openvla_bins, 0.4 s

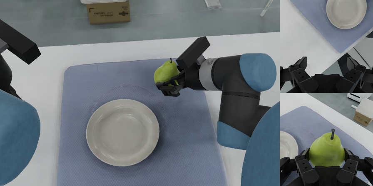R 81 -45 802, -54 -1 84, 65 -64 41, 68. L -231 38 534, 2 52 85, 79 51 -34, 85. Camera 785, 0 -54 -84

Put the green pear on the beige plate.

56 205 103 128 100 84 84 128 128 128 128 128 128 255
